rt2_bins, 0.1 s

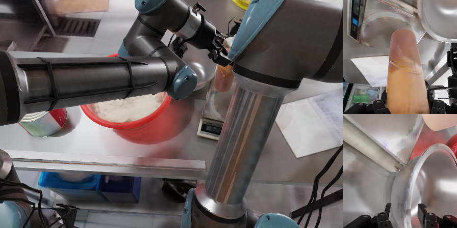R 656 -214 88, -18 62 -76, -22 73 65, 46. L 494 -230 261, 14 -73 -67, 98 19 0, 59. Camera -46 -83 781, 53 3 -85, 5 -100 -1

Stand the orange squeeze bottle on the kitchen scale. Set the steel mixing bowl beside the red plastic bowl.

0 128 128 128 128 128 128 121 128 128 128 128 128 128 200
